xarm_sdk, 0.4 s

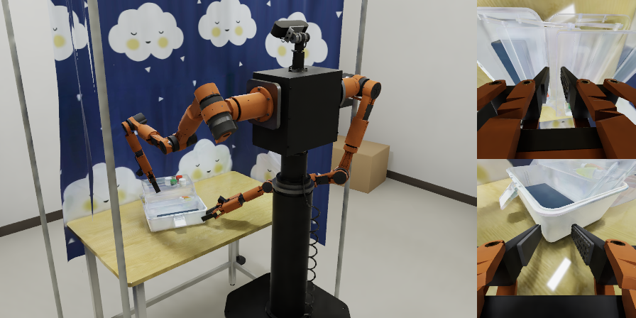R 384 153 31, 66 56 -51, 64 -77 -1, 47. L 595 278 131, -12 -32 -94, 94 -34 -1, 18. Camera -1038 1140 935, 72 -60 -34, -64 -77 0
right.set_servo_cartesian([383.5, 152.6, 31.4, -179.4, -59.7, 39.4])
right.set_gripper_position(547)
left.set_servo_cartesian([594.5, 277.7, 130.9, -179.7, 20.2, 70.3])
left.set_gripper_position(212)

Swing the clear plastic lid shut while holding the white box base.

right.set_servo_cartesian([383.4, 152.5, 31.5, -179.4, -59.7, 39.4])
right.set_gripper_position(527)
left.set_servo_cartesian([594.2, 278.0, 130.1, -179.6, 20.2, 70.4])
left.set_gripper_position(50)
